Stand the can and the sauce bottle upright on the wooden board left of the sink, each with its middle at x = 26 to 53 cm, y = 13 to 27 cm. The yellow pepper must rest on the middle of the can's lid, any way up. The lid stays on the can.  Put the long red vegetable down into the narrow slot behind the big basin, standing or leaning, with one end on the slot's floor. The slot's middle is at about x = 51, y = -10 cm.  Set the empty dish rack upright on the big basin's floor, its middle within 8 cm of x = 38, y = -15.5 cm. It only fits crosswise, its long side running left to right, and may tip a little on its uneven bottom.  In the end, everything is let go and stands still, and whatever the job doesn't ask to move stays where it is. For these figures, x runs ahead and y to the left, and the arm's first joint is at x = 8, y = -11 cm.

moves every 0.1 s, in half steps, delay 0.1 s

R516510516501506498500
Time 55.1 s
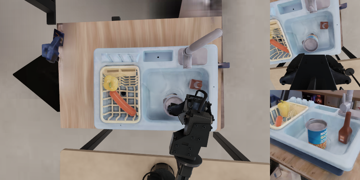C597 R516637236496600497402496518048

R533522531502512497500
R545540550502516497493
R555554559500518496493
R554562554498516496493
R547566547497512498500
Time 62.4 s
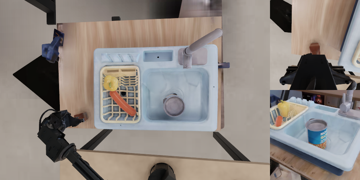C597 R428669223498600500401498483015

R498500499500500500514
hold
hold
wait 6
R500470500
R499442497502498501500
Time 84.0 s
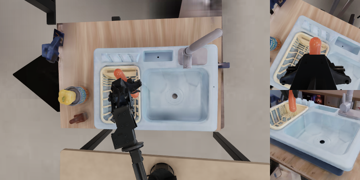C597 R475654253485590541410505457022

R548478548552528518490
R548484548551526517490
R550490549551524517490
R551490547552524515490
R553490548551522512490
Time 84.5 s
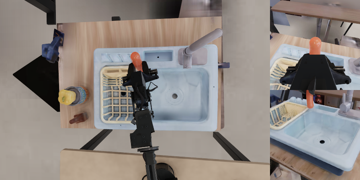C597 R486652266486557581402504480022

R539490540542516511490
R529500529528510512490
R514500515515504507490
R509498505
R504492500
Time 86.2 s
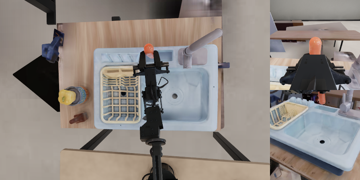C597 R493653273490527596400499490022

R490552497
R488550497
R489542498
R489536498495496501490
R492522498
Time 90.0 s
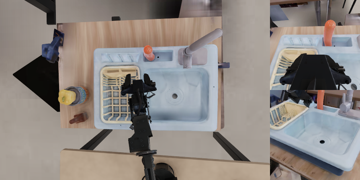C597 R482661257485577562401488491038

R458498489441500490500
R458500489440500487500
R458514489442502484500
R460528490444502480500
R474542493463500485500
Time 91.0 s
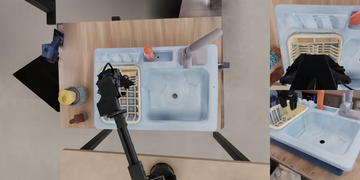C597 R468667253498600500400498497038

R503498502
R503498502
hold
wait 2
R505516503500496500500
R508534502
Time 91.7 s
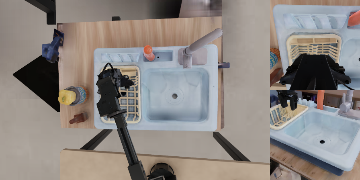C597 R468668253499600501400499498038

R508540502500496500500
R509540501
R507524500498498499462
R505510499498498499462
R504504500498500499477
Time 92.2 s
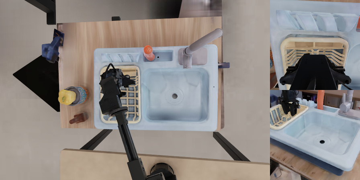C597 R468674253499600501400499495020

R507504500498500499484
R507502500498500499484
R505502499498500499484
R504502500
R504502500
R504502500
hold
R502472501502500501490
R502442501
R502416497
R500400500
R518410497506518501490
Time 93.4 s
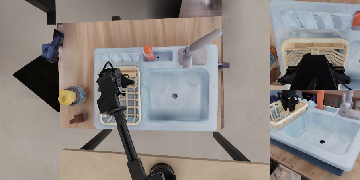C597 R468668253500600496400500495017

R537422492508540502490
R554452484508554502490
R560476482508558502490
R561486476505560503490
R562488479505560503490
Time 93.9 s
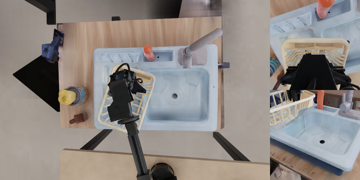C597 R480657250500600497406501533017

R562484479507560504490
R559482480508560502490
R561484481506560501490
R559486480508560502490
R562488482508560502490
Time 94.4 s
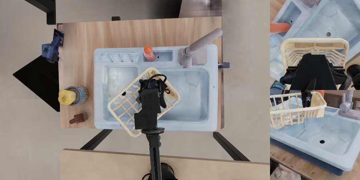C597 R499657245500600498440502580017

R564486483506560501490
R572488492506560501490
R581492502506560501490
R579514505503554502490
R573538507502546501490
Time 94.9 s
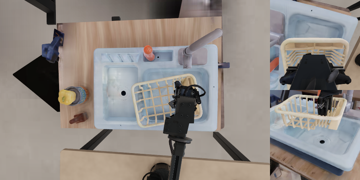C597 R516657242500600499482501598017

R541558506502526501490
R510572503502510501490
R493564500
R489548503
R491532504
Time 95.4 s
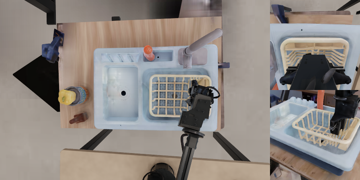C597 R525671243501600501498499600017

R491524504
R492510505
R492502505
R492502505
R492504505
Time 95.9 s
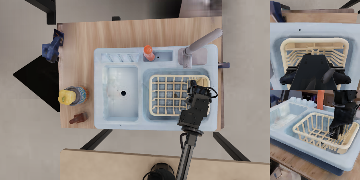C597 R524674243501600501498499600017

R492502505
R492502505
R493502503
R496500502
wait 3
R497500501502500501519
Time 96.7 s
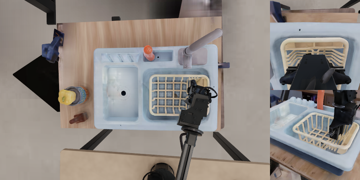C597 R524675243501600502499498600017

R500500500499500502519
R498498499499498502515
hold
hold
hold
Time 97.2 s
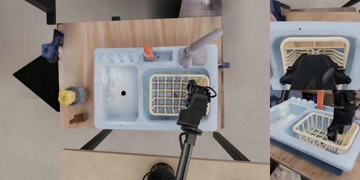C597 R524675243500600502499498600034

hold
R502472501503500499500
R503448502
R501426498
R503414495504498498500
R503416483505496499500
R502426473505498499500
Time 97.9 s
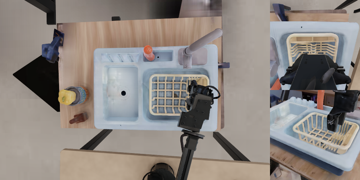C597 R523664242499600498498502600034

R500450469
R502468473503500499500
R501484482
R502490492
R502494497
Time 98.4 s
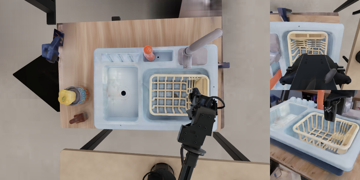C597 R523655238500600500497500600034

R502494497
R503496495
R500496496
R499496497
hold
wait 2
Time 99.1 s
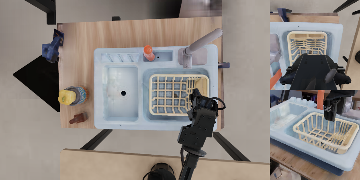C597 R523654237500600501497499600034

hold
hold
hold
hold
hold
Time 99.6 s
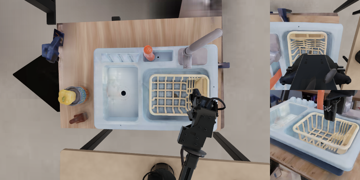C597 R523654237500600501497499600034

hold
hold
hold
hold
hold
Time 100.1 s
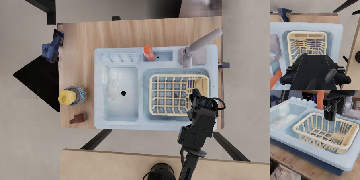C597 R523654237500600501497499600034

done
